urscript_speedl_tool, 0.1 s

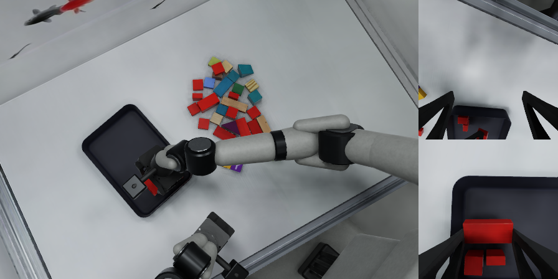R -151 969 65, -37 86 -35, -69 0 73, 58. L -15 915 -83, 1 100 -3, -65 -2 -76, 89. Camera 1041, 0 98 18, 100 0 0

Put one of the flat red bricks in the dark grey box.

speedl(in_tool([0.010, 0.018, 0.053, -0.12, 0.21, 0.11]), a=5) # right
rq_move(104) # right
speedl(in_tool([0.000, 0.000, 0.000, 0.00, 0.00, 0.00]), a=5) # left
rq_move(3) # left
